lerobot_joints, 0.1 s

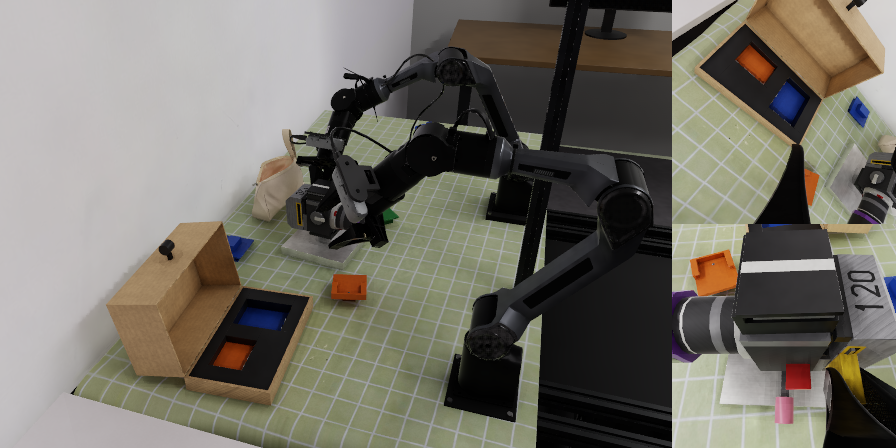R joints 10 122 -87 55 58 -103, 420 -65 100, 5 72 -69, 99 -10 -3, 12. L joints 0 55 -52 0 49 -48, 262 302 259, 73 5 -68, 54 -65 53, 59. Camera 0 1059 745, 27 -81 -52, -95 -32 0
{"right_j1.pos": 10.4, "right_j2.pos": 122.3, "right_j3.pos": -86.9, "right_j4.pos": 55.3, "right_j5.pos": 58.4, "right_j6.pos": -103.5, "right_grip.pos": 12, "left_j1.pos": -0.3, "left_j2.pos": 54.9, "left_j3.pos": -51.6, "left_j4.pos": 0.0, "left_j5.pos": 48.5, "left_j6.pos": -47.6, "left_grip.pos": 60}

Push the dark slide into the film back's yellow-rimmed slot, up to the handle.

{"right_j1.pos": 10.4, "right_j2.pos": 122.2, "right_j3.pos": -86.9, "right_j4.pos": 55.3, "right_j5.pos": 58.5, "right_j6.pos": -103.4, "right_grip.pos": 23, "left_j1.pos": -0.7, "left_j2.pos": 57.9, "left_j3.pos": -50.7, "left_j4.pos": -4.2, "left_j5.pos": 48.1, "left_j6.pos": -49.0, "left_grip.pos": 61}
